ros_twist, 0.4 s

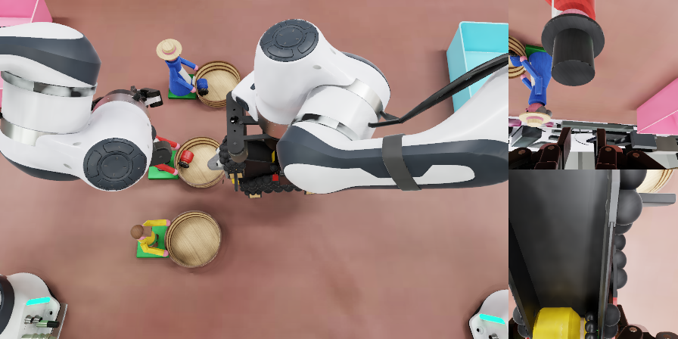R 295 -33 180, -2 -3 -100, 99 10 -3, 73. L 399 280 251, 69 30 -66, -33 94 8, 25. Camera -4 -1 896, 36 3 -93, 3 -100 -2

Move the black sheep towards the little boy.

right_twist: {linear: {x: -0.117, y: 0.004, z: -0.003}, angular: {x: 0.00, y: -0.01, z: -0.03}}
right_gripper: {position: 0.032}
left_twist: {linear: {x: 0.000, y: 0.001, z: 0.000}, angular: {x: 0.00, y: 0.00, z: 0.00}}
left_gripper: {position: 0.024}
